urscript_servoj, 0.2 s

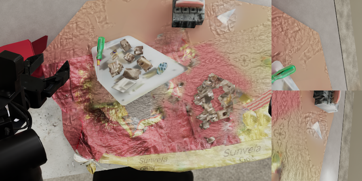R joints 22 -9 -30 -153 9 68 53, 369 -338 172, 78 21 -59, 26 -97 0, 103. L joints 16 0 9 -153 -37 74 -53, 394 279 150, 78 -15 -61, -19 -98 -1, 68. Camera 164 14 846, 24 5 -97, 10 -99 -2
servoj([0.3892, -0.1522, -0.5274, -2.6747, 0.1585, 1.1901, 0.9232]) # right
rq_move(0) # right
servoj([0.2731, -0.0050, 0.1581, -2.6743, -0.6505, 1.2913, -0.9272]) # left
rq_move(87) # left

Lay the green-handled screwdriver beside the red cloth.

servoj([0.2773, -0.0075, -0.0732, -2.7223, -0.5174, 1.3991, -0.5596]) # left
rq_move(133) # left
